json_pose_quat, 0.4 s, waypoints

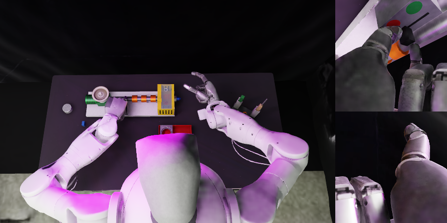R 561 -95 180, 43 90 -3, -78 38 50, 94, tips -64 -40 200, -64 -153 199, -28 -77 98, -6 -78 91, 12 -85 82. L 500 215 70, 42 0 -91, 91 -2 42, 24, tips -46 80 195, -45 111 195, -26 79 99, -6 81 93, 13 87 83. Camera 22 17 1262, 35 -1 -94, -3 -100 0
{"right": {"position": [0.561, -0.095, 0.180], "rotation": [0.473, -0.214, 0.684, 0.512], "gripper": 0.094, "thumb": [-0.064, -0.040, 0.200], "index": [-0.064, -0.153, 0.199], "middle": [-0.028, -0.077, 0.098], "ring": [-0.006, -0.078, 0.091], "little": [0.012, -0.085, 0.082]}, "left": {"position": [0.500, 0.215, 0.070], "rotation": [0.148, 0.699, 0.683, 0.153], "gripper": 0.024, "thumb": [-0.046, 0.080, 0.195], "index": [-0.045, 0.111, 0.195], "middle": [-0.026, 0.079, 0.099], "ring": [-0.006, 0.081, 0.093], "little": [0.013, 0.087, 0.083]}}

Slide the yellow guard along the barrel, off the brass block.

{"left": {"position": [0.500, 0.215, 0.078], "rotation": [0.148, 0.699, 0.683, 0.152], "gripper": 0.026, "thumb": [-0.045, 0.081, 0.195], "index": [-0.045, 0.111, 0.194]}}
